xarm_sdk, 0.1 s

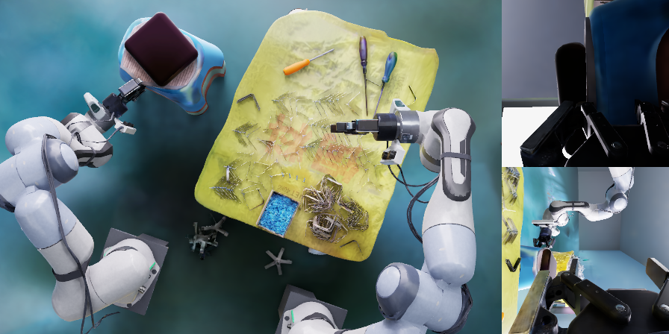R 581 -124 276, -34 94 0, 0 0 100, 88. L 571 464 -29, 87 -50 0, 0 0 -100, 46. Camera 410 51 1592, 0 0 -100, 33 -94 0
right.set_servo_cartesian([580.9, -124.1, 275.9, 89.9, 0.2, -160.1])
right.set_gripper_position(850)
left.set_servo_cartesian([571.1, 464.0, -28.8, -90.1, 0.2, -119.8])
left.set_gripper_position(449)

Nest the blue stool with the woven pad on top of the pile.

right.set_servo_cartesian([580.8, -124.1, 275.8, 89.9, 0.2, -160.1])
right.set_gripper_position(847)
left.set_servo_cartesian([571.9, 463.9, -31.3, -90.1, 0.0, -119.8])
left.set_gripper_position(112)
